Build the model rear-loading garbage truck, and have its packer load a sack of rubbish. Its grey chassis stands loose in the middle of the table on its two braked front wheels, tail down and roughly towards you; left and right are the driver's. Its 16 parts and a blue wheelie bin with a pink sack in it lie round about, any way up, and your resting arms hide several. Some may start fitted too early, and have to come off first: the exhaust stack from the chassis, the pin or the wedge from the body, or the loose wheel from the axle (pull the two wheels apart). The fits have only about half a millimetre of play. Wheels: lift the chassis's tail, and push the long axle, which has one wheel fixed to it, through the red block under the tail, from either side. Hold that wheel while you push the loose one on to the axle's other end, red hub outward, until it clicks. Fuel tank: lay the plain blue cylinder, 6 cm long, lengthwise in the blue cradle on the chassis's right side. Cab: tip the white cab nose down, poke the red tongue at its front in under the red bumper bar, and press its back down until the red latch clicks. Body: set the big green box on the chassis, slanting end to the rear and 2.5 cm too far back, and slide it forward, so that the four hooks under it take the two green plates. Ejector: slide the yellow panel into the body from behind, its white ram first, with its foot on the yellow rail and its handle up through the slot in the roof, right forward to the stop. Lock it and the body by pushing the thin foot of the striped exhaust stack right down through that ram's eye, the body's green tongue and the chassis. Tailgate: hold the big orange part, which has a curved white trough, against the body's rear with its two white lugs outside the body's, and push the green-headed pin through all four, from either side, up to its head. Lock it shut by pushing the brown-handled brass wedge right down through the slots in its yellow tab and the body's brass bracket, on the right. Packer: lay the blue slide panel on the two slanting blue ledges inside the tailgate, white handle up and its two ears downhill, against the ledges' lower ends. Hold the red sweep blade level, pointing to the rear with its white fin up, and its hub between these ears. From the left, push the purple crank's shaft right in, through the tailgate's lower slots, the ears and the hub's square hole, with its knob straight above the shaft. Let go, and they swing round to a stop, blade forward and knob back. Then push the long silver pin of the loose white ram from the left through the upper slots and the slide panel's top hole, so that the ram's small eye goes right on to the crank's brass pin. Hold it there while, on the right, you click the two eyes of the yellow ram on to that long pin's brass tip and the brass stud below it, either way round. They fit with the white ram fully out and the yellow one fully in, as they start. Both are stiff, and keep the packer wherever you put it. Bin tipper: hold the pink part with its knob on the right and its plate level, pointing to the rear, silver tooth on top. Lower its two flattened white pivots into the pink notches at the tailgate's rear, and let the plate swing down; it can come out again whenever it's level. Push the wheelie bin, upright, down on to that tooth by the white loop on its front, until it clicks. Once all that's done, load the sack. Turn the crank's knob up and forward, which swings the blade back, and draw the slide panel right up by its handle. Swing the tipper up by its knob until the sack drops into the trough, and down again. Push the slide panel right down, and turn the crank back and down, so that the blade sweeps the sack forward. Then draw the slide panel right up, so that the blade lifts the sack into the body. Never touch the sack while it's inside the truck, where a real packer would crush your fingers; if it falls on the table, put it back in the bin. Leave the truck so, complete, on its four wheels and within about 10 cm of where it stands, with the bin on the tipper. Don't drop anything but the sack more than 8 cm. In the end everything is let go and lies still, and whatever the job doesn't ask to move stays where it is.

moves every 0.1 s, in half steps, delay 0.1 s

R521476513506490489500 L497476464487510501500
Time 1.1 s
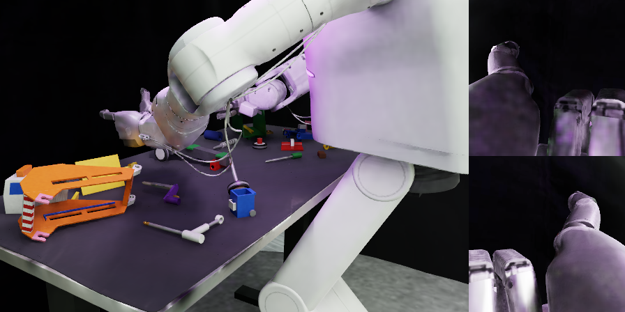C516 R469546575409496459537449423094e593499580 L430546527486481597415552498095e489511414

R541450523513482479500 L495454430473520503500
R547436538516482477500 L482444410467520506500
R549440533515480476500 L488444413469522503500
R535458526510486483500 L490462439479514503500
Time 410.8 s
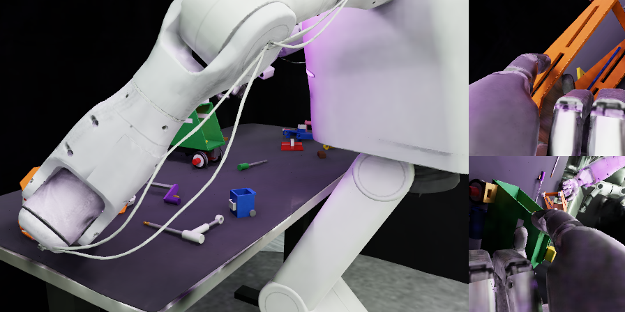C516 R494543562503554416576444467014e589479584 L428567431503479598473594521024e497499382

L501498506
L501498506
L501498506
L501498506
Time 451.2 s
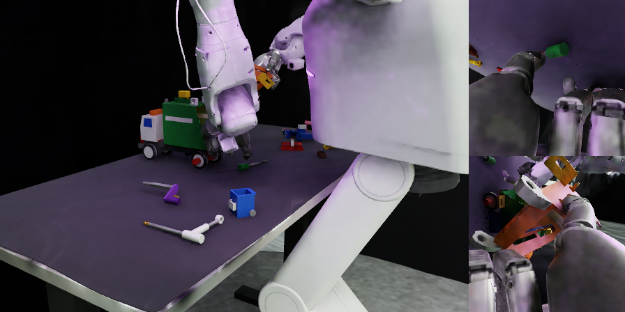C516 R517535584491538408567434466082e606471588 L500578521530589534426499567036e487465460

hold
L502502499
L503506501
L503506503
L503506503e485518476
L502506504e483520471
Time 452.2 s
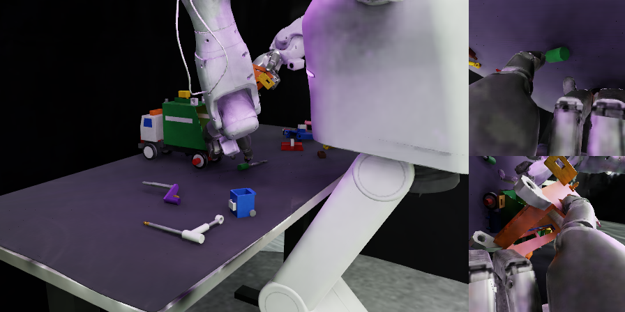C516 R517535584491538408567434466082e606471588 L500580522530589534426500567036e485469456

L503506503e488520477
L500508500
L501504502
L503504501
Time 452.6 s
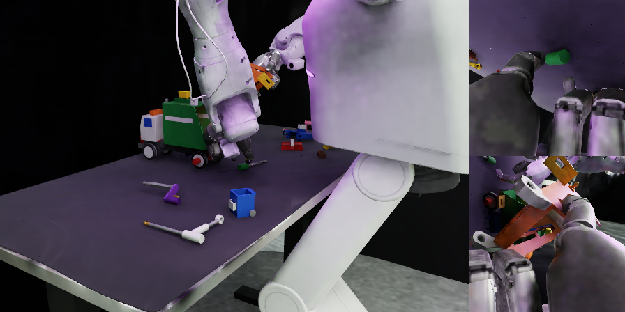C516 R517535584491538408567434466082e606471588 L501581523531589534427499568036e483472453

L503506503e494514487
L503508503e493518484
L500508500
L503506501
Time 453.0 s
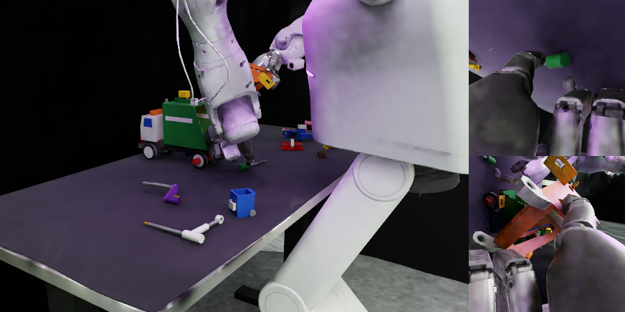C516 R517535584491538408567434466082e606471588 L501582523531589534427499568036e483474452

L503504501
L503504501
L502506504e494516485
L502506504e495518483
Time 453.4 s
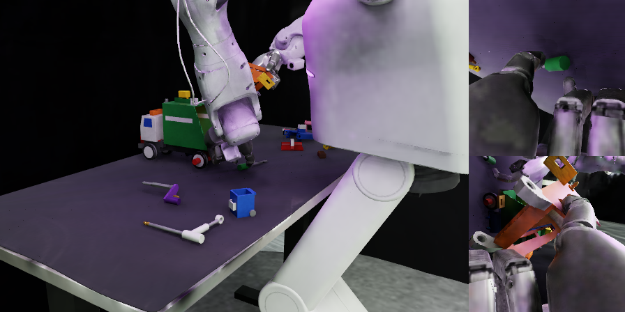C516 R517535584491538408567434466082e606471588 L502583524531589534427499568036e483475452

L500508500
L503506501
L503506503
L503504503
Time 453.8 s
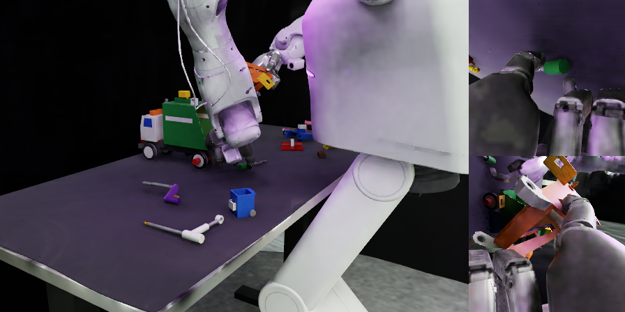C516 R517535584491538408567434466082e606471588 L502585524531589534427499568036e482478450

L503504501e496512486
L503504501e495514483
L500506500
L501504502
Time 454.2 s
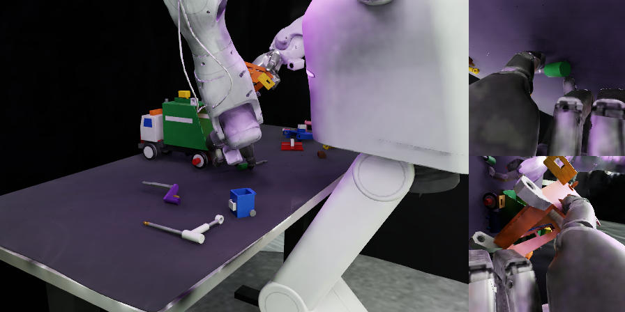C516 R517535584491538408567434466082e606471588 L502586524531589534427499568036e482479449

L503504501
L503506501
L503504501
Le499506492
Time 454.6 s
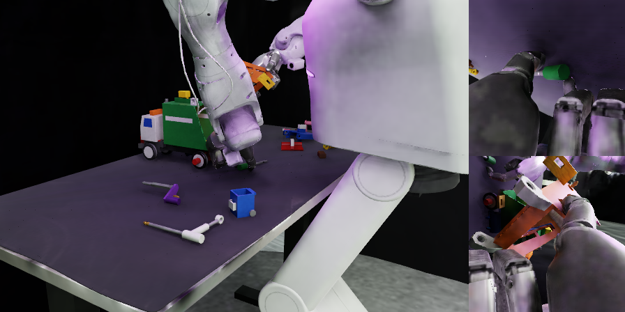C516 R517535584491538408567434466082e606471588 L503586524531589534427499568036e482480449

L500500500
L500500500
hold
hold
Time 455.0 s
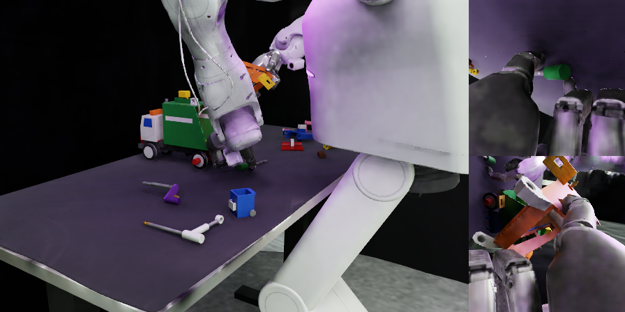C516 R517535584491538408567434466082e606471588 L503586525531589534427499568036e481481448

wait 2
L500500500500500500463
L500500500500500500463
L500500500500500500489
L500500500500500500489
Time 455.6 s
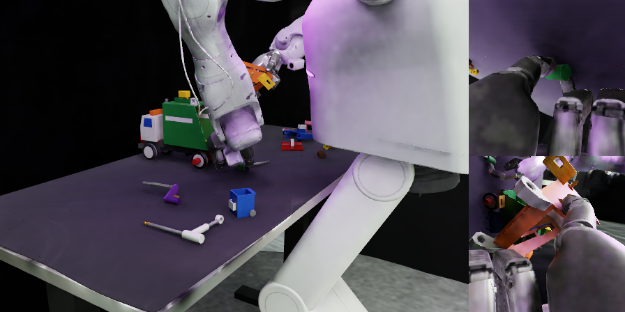C516 R517535584491538408567434466082e606471588 L503586525531589534427499568013e481480448

L500500500500500500489
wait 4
L500488500
L500476500
L498470501
L498480501
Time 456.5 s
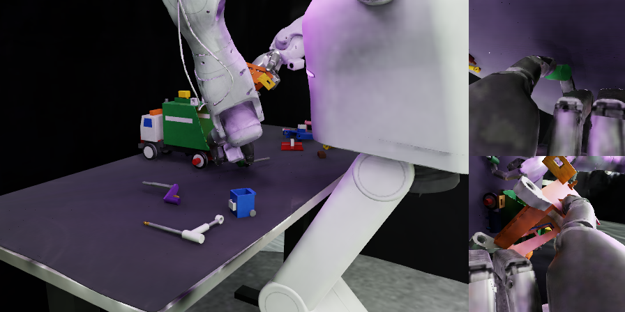C516 R517535584491538408567434466082e606471588 L503582525531589534427499568013e481478447

L497480497
L495476493
L490474493
L490474493
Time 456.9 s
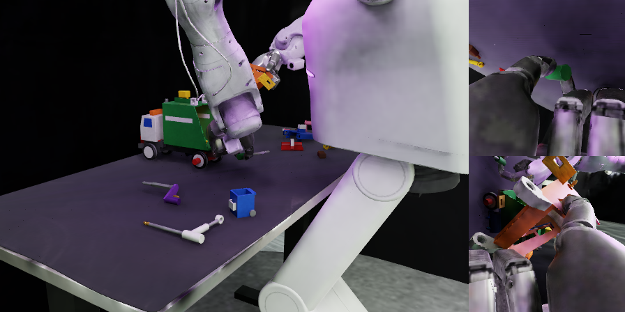C516 R517535584491538408567434466082e606471588 L502578524531589534427499568013e480474445

L492472492
L492472492
L492476492e495486478
L488480492
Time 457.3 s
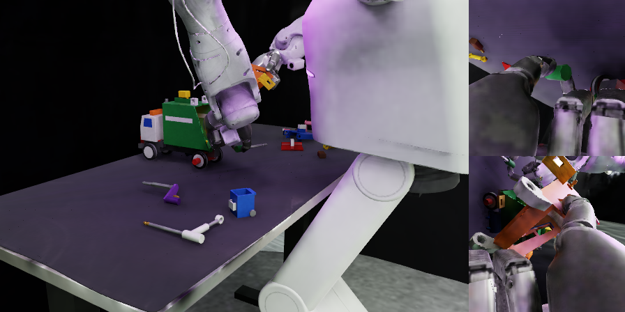C516 R517535584491538408567434466082e606471588 L501572522531589534427499568013e480469441

L483480492
L483478492500498500490
L483478490
L484478489499498498490
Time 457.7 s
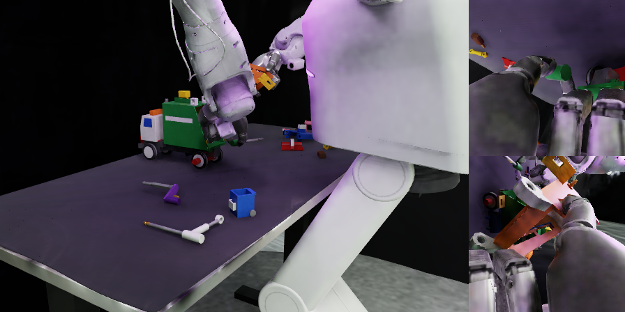C516 R517535584491538408567434466082e606471588 L497568520531589534426499567013e479466437

L484478489
L483478490
L486484493499498498490
L484486494
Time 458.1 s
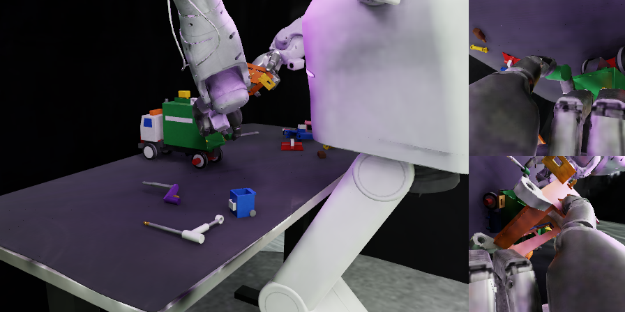C516 R517535584491538408567434466082e606471588 L494564518531589534425501567013e479463433

L481486491499496498490
L478484490
L478484490499496498490
L476484491
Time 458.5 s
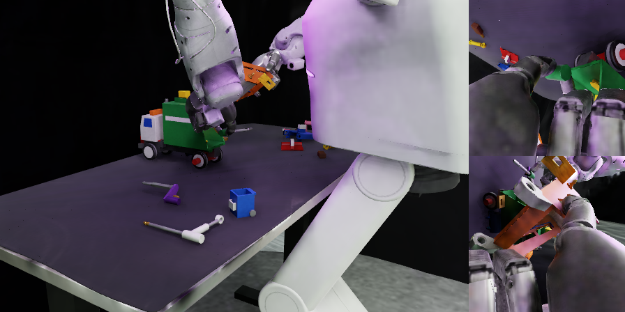C516 R517535584491538408567434466082e606471588 L490561516532588534424502565013e479460429

L477484493499496498490
L477484493
L483488492499498498490
R498500496503498503490 L482488493499496498490
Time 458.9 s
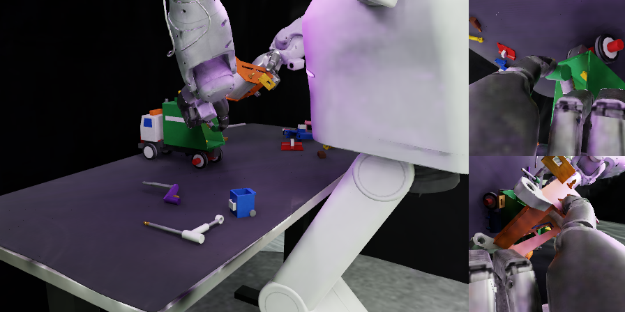C516 R517535584491538408567434466082e606471588 L486558515532588534423504563013e479458425

R495500493506496504490 L479486492
R495500493508494503490 L476484491499496498490
R496500491510494502490 L476484491
R496500491510496502490 L476484491499496498490
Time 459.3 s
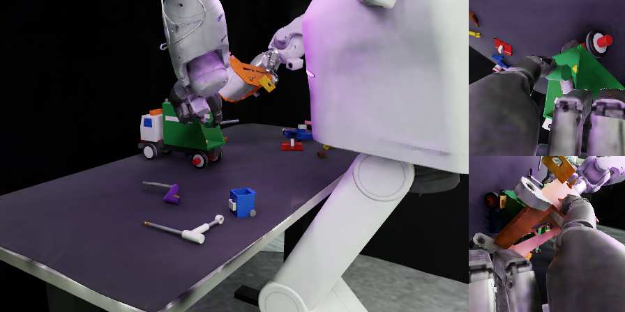C516 R516535582493543410570437465082e606470588 L481555513532588535421505561013e480457421

R495500493508496503490 L478484490
R495500493508494503490 L479484492501496497490
R497500493507494501490 L482488495
R497500493507496501490 L482488493499498498490
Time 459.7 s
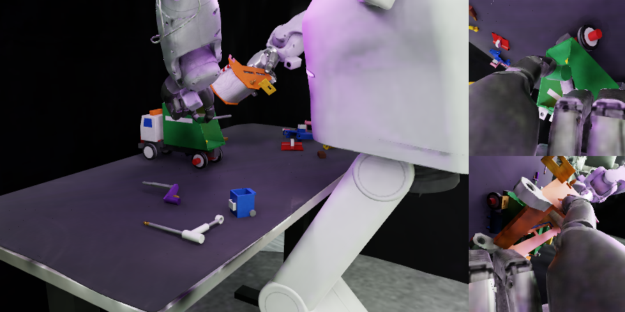C516 R515535581496548412572440464082e606469587 L477552511533588535420506559013e481455418

R497500493508496503490 L479486492499496498490
R494500492508494503490 L476484491499496498490
R494500492508494503490 L478484490499496498490
R496500491508494503490 L476484491
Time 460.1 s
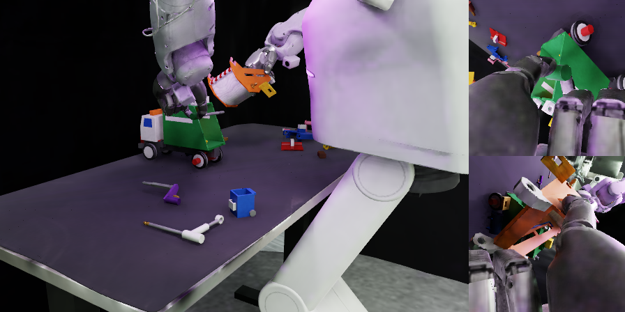C516 R514535579498553415574444464082e605468587 L473549509533588535418508557013e481454415

R497500493510496502490 L476484491499496498490
R494500492510496502490 L478484490
R496500495507496501490 L484488494499498498490
R498500495505494502490 L482488495499496498490
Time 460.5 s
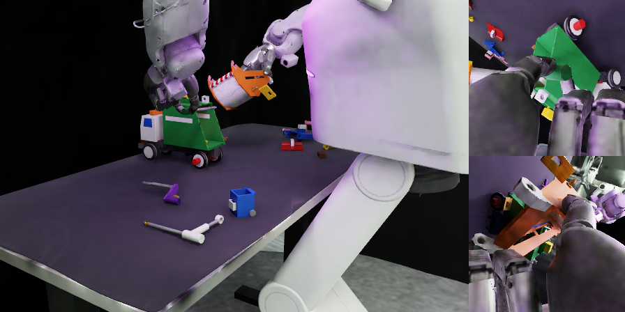C516 R513535577500558418576447463082e605468587 L468546507533587535417509555013e482453412

R497500493508494503490 L479484492
R494500492508494503490 L476484491499498498490
R494500492508494503490 L476484491498496496490
R496500491508494503490 L479484492
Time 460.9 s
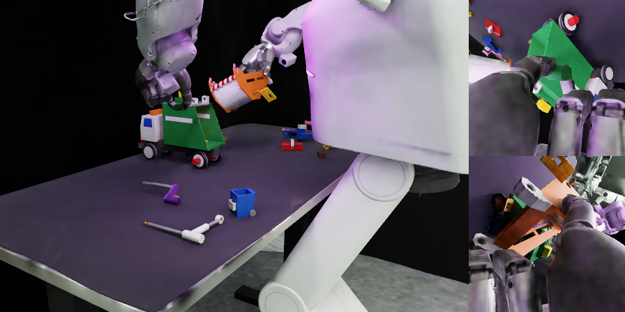C516 R512536576502562422579451464082e605467587 L464543505534587535416511553013e483452410

R497500493510496502490 L479484492499496498490
R494500492510496502490 L478484490
R496500495505496502490 L482488493499498498490
R496500495505494502490 L482488493499496498490
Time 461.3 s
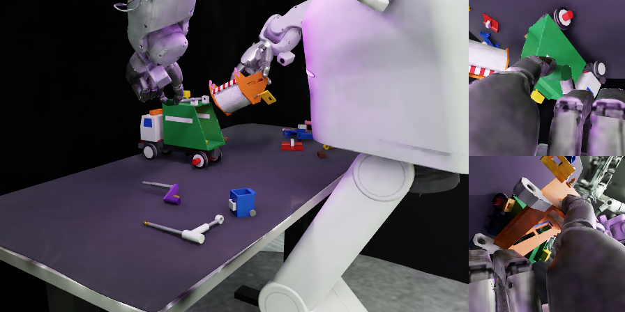C516 R511536574504566425581454464082e604466587 L460540504534587535415513552013e484451409

R497500493508494503490 L479486492
R496500491509494505490 L476486491501496497490
R495500493508494503490 L477486493500496496490
R494500492508494503490 L477486493499496498490
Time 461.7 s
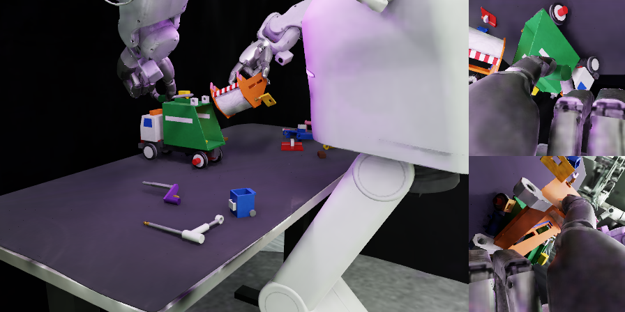C516 R510536573506571429584458465082e604465587 L455537502535586536414515549013e484450407

R496500491508494503490 L477484493499496498490
R497500493508494503490 L476484491
R496500495508496503490 L483488492499498498490
R495500493508496503490 L496506502
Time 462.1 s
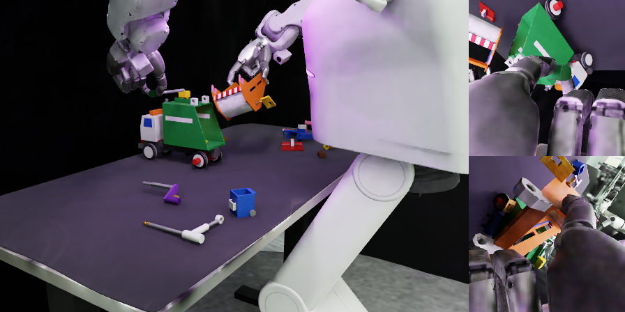C516 R509536571507575434586462466082e603465587 L451534500536586536413516547013e484450407

R495500493508494503490 L504520509
R496500491508494503490 L507526510
R496500491506494504490 L507526510500498500490
R495502493508492503490 L507526510
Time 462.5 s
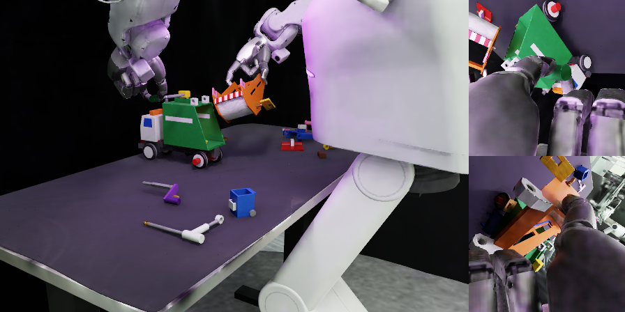C516 R509536569508578438588466468082e603464587 L452539502535586536413516546013e483452409

R494500492509492505490 L507524510
R496500491509494505490 L507524510
R498500496505496502490 L505516507
R493500490511490506490 L502504504
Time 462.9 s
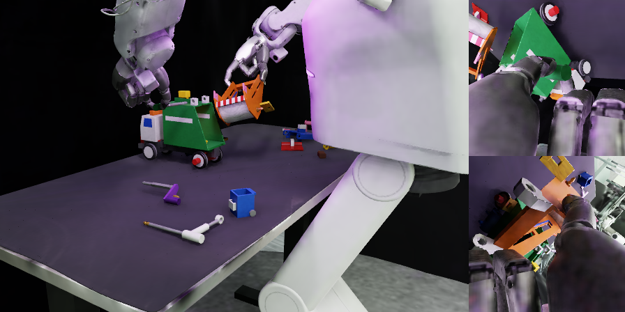C516 R508536568508582443591470471082e602463587 L453544504535586536413516546013e482453412

R488502479518482512490 L499500503
R489500481515484509490 L500500500
R489500481515484509490
R488500477520480511490
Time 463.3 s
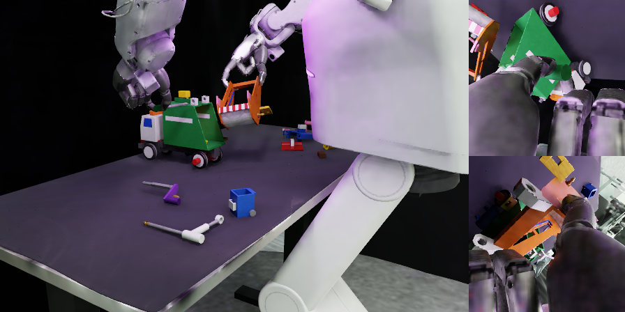C516 R505536564509589454596480479082e600462586 L453544504535586536413516546013e482454412

R492500482515484509490
R490500483513484510490
R488502479518478512490
R490500483515484509490
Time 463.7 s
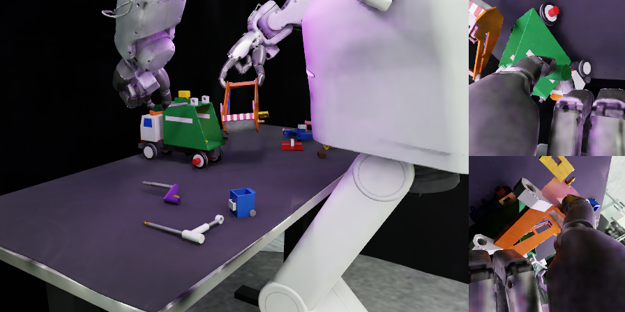C516 R503536559507594467599490491082e598460586 L453544504535586536413516546013e482454412

R490500483513484510490
R488502479516478512490
R492500482512482508490
R490500483512482508490
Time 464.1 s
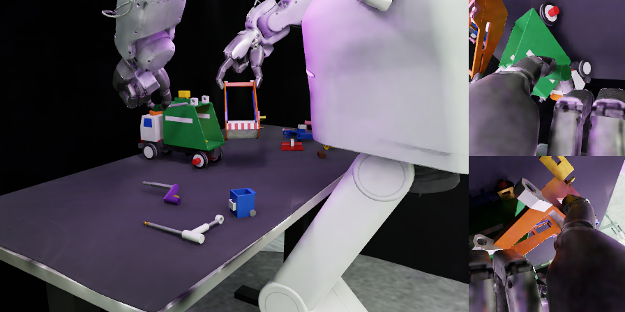C516 R501536555504597477600496504082e595459585 L453544504535586536413516546013e482454412

R486500478516476511490
R490500483512482508490
R490500483512480508490
R488502479516474511490
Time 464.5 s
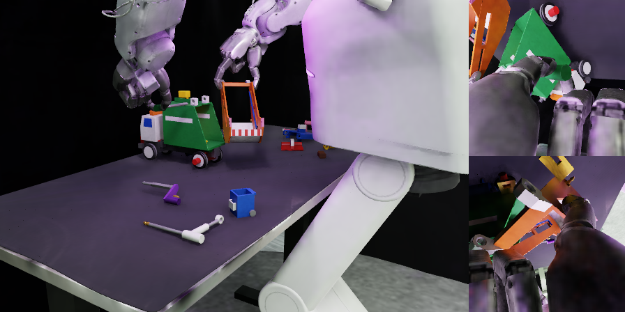C516 R499536552501599488598502519082e592458584 L453544504535586536413516546013e482454412

R492500482510482509490
R492500482510482507490
R488500479515474509490
R490500483510480507490
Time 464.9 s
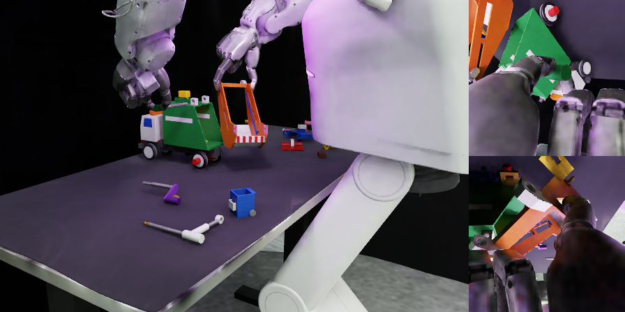C516 R497536547495600497593505536082e588456582 L453544504535586536413516546013e482454412

R490500483510480507490
R487502480513472510490
R490500483510480507490
R491500484509482505490
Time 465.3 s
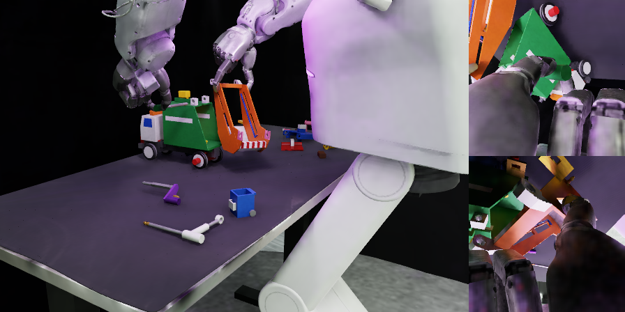C516 R495536543491600503586507550082e584455580 L453544504535586536413516546013e482454412

R490502483511476504490
R490502483509478505490e476484485
R491500484509480505490e477482484
R491498484508480503490
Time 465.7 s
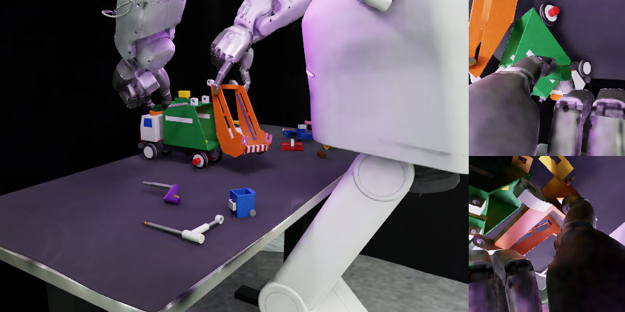C516 R493536540486599508576506564082e580453578 L453544504535586536413516546013e482454412

R492500486506480504490
R493500488506484504490
R493500488505486502490
R493500490505486502490
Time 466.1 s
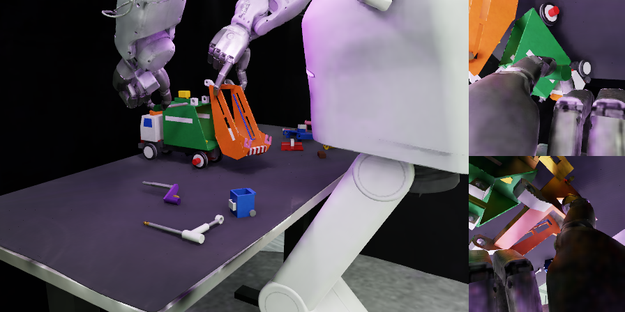C516 R491536537483598510568504574082e576451576 L453544504535586536413516546013e482454412

R495502489505488502490e481482482
R496500491505488502490e483478481
R492498492503490503490
R495500493503492501490
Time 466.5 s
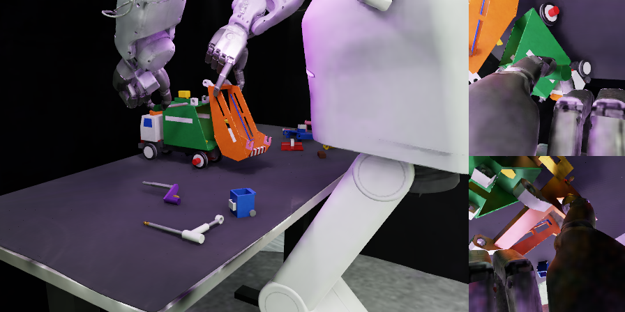C516 R490536535481598512561503579082e573449573 L453544504535586536413516546013e482454412

R498502495503492501490
R496500495503492501490e489484485
R496500495503492501490e486480482
R495498493503492503490
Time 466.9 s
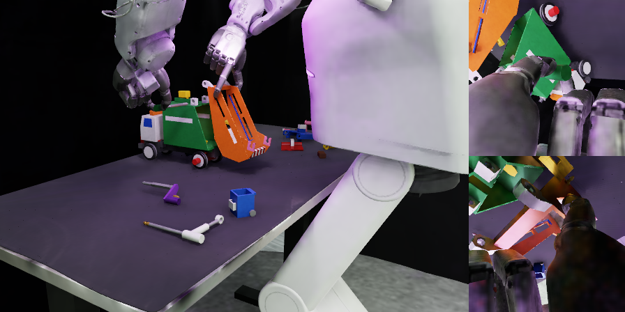C516 R490536534480597512556501583082e571448571 L453544504535586536413516546013e482454412

R497500493503492503490
R495500493503492503490
R496500495503492501490
R498500495503492501490e487482480
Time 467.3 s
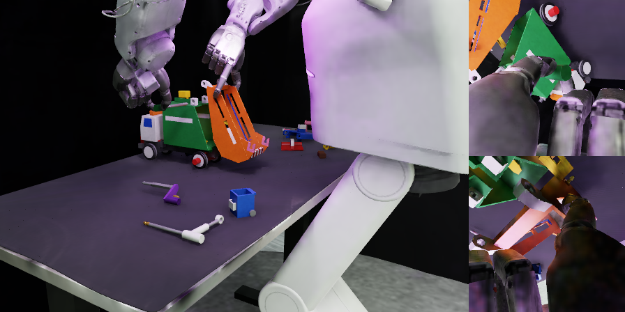C516 R489536533478597513551500586082e569446569 L453544504535586536413516546013e482454412

R497500493503492501490e485478476
R495498493503492503490
R497500497
hold
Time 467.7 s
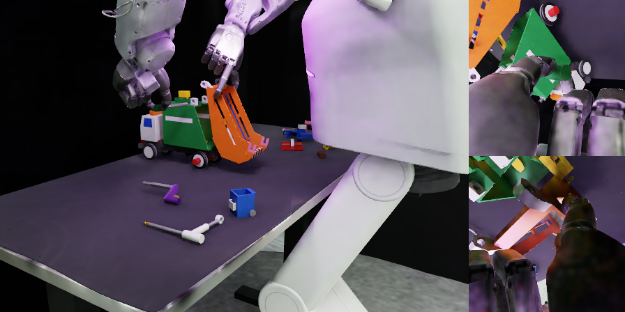C516 R488536532476596514547499588082e568444566 L453544504535586536413516546013e482454412

hold
hold
R500504500499500498490
R498506501498500496490
R498506501498500495490
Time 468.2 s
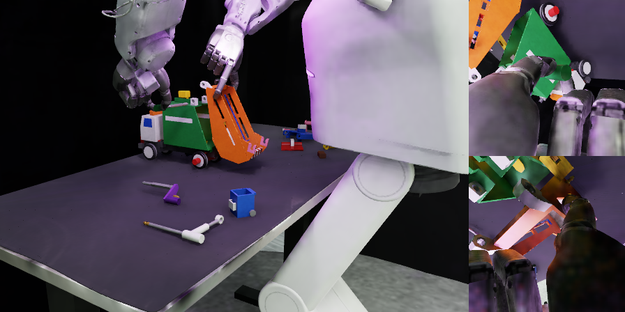C516 R488537532478597513547499588082e567444565 L453544504535586536413516546013e482454412

R498506501e487494486
R500506500498500496490e487488481
R498504501
R498506501498500496490
